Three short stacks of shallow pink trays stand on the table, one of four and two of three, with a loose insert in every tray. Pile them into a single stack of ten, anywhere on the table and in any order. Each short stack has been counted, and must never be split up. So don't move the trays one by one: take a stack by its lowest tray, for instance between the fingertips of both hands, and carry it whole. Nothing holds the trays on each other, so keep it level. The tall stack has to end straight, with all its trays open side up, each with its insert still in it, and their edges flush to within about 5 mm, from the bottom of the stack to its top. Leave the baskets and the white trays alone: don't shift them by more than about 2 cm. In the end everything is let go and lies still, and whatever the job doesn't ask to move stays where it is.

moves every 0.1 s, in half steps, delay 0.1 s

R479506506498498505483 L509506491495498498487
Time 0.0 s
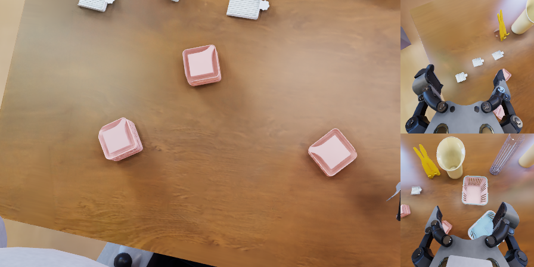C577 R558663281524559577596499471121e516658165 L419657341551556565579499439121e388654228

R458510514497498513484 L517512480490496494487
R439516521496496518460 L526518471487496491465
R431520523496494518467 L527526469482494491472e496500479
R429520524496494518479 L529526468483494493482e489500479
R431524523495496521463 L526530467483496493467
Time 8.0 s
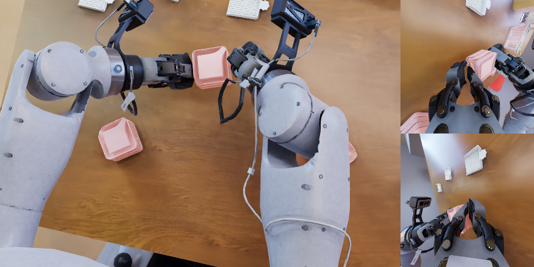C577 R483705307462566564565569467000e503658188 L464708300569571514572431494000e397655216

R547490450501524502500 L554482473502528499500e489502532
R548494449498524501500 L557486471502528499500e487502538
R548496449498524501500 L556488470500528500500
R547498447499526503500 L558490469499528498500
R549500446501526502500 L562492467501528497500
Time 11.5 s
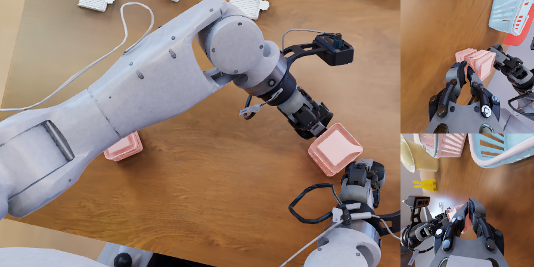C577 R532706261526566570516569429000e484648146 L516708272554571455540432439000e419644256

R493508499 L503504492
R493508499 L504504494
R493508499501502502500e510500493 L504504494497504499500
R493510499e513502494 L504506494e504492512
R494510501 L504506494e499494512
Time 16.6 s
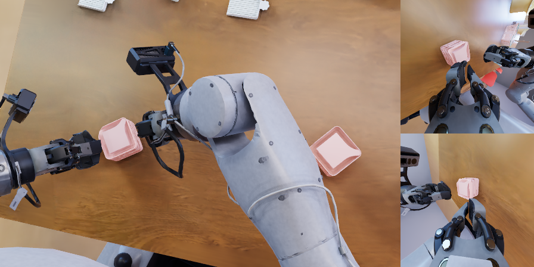C577 R439700274429571496568569525000e518652206 L420700267569566531565425515000e347619186

R487514511500490500500 L479516499499494503500
R488512508498490501500e499482534 L480516496498494501500
R491510509499492498500e505480533 L484512499500494500500
R496512511501494497500 L486514498498494501500
R496510509500494500500 L487512500
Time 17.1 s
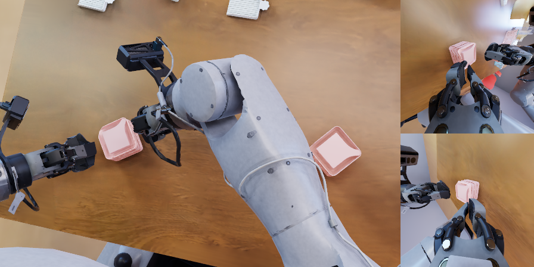C577 R436703276430571490565569531000e516648213 L417703267567566534564426519000e349618184

R495510507500494500500 L487510500500496500500
R493508508499494498500 L487510500500494500500
R496504506e501486520 L490508498
R498500505e508492512 L496504500
R507502505
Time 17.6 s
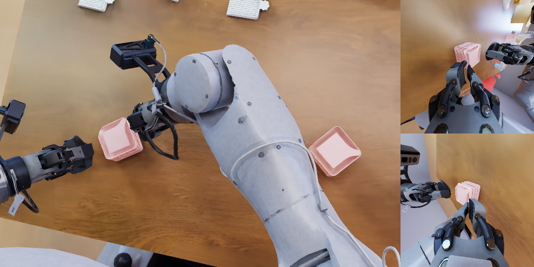C577 R434705276430570486564570533000e515646216 L415705267566566536563426521000e350618183

R506502504
R504502504
R504500503
hold
hold
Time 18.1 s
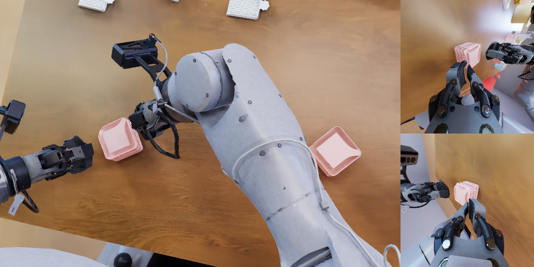C577 R435705277431571486564569533000e515646217 L415705267566566536563426521000e350619184

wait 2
R499520503 L498520501
R498540505 L498540501
R497548499 L502548499
R496542497 L506542499
R496536496 L507536501
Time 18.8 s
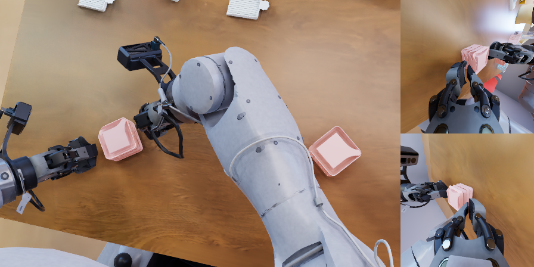C577 R435712277430571487564569533000e513645218 L414712267565567536564426521000e351622185

R496522497 L504520500
R494516496 L507516501
R491516496 L510516502
R490516494 L510516502
R493510495 L507508501
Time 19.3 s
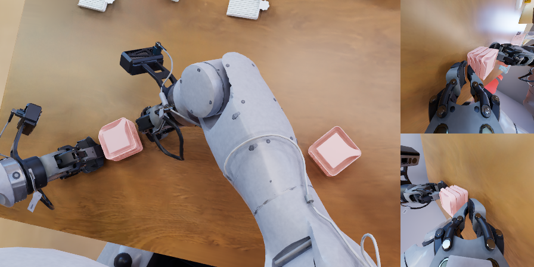C577 R433717277431571487564569533000e510645219 L416718268565567536564426521000e353626187

R493508495 L509504500
R490508494 L512504501
R489506492 L512504501
R488504490 L510502502
R491502491 L510500502
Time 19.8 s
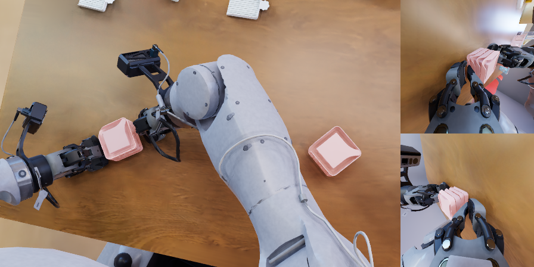C577 R432718277431571487564569533000e509645219 L417719269565567536564426521000e353627188

R489500492e505498502 L510498502
R491500496e506498504 L507498501
R496500496 L509496500
R496500496 L509496500
R496498496 L509496500
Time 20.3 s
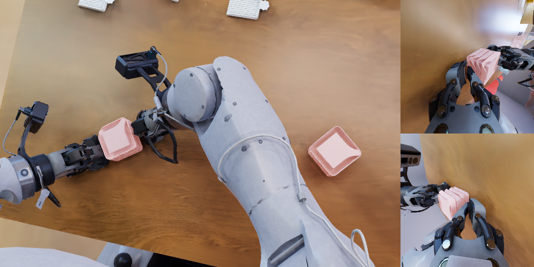C577 R431719276431571487565569532000e510644219 L418720269565567536564426522000e353627188

R496498496 L509496500
R496498496 L507496501
R496498496 L506496499
R496498496 L506496499
R496490496 L506488499
R496482496 L507478501
R498470496 L509466500
R500462496 L512458501502504499500
R509450496501506502500 L521446501502508499500
R519440493502510504500 L528436502501510497500
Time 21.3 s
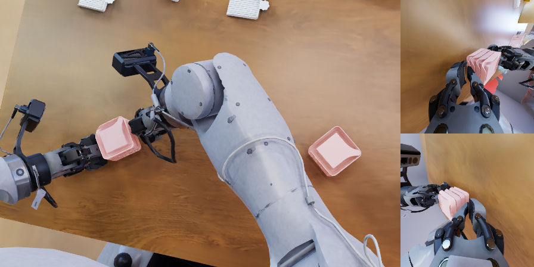C577 R432712276431572487566568532000e514645217 L419714269565568535565427521000e352626187

R544438489502518504500 L552430501503520496500
R564440486499524503500 L572432502503528496500
R574458483501526502500 L580446503503530496500
R572472484501526502500 L578462504503530496500
R561484483498522501500 L570472501501526497500e506536544
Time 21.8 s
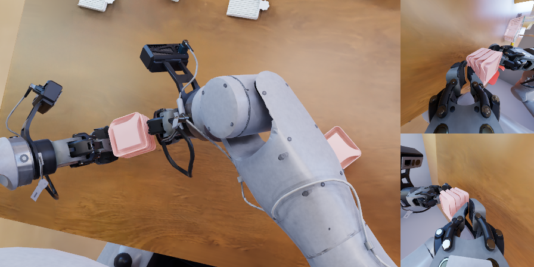C577 R448699274430571503570569517000e530650204 L433701269571568520568427507000e349627195

R562488485500524500500 L571476503501526497500e514540547
R566490485501526502500 L577480502501528497500
R561492483499522503500 L572482500503526496500
R560494481498524501500 L572484500502526495500
R564494481500526500500 L575488498500528496500
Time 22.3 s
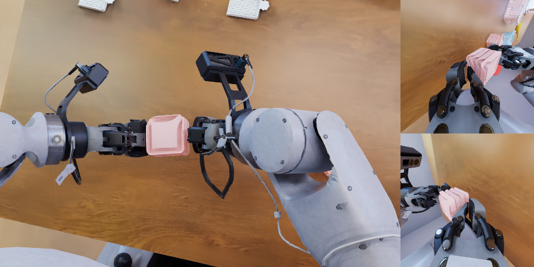C577 R464696271432571518573569501000e540651188 L449697270574567505568427492000e352636209

R558496482501522502500 L571490498499526498500
R559496484499522503500 L571490498499526498500
R564496484499526503500 L575490498501528497500
R557496485500524500500 L571490498501526497500
R556498483500522500500 L572492497499526498500
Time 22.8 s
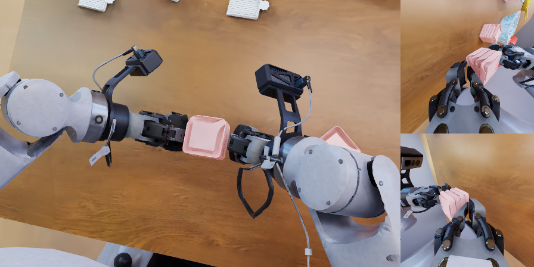C577 R481695269438571533571569486000e546649173 L465696270573567488564427477000e361645226

R561498483500524500500 L577492497499528498500
R557498485500524500500 L572490496500526496500
R555500486498524501500e497492445 L572490496500526496500e566518552
R559500484499526503500e494492443 L575494494499528498500
R556498488501524502500 L573492495499524498500
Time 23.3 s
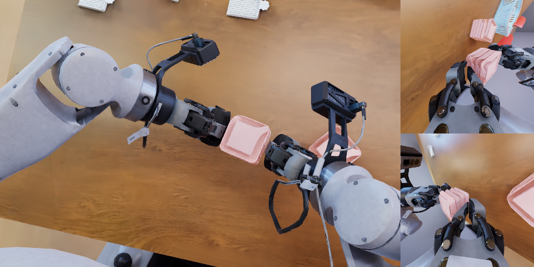C577 R496695266447571546566569470000e548646160 L482696271568567472557427463000e376649240

R555500486500522500500 L572494493499526498500
R560500486500524500500 L577496493499528498500
R555500486500524500500 L572494493499526498500
R554500487500524500500 L572496491499526498500e572480560
R550502488501522502500 L567498491499526498500e572474560
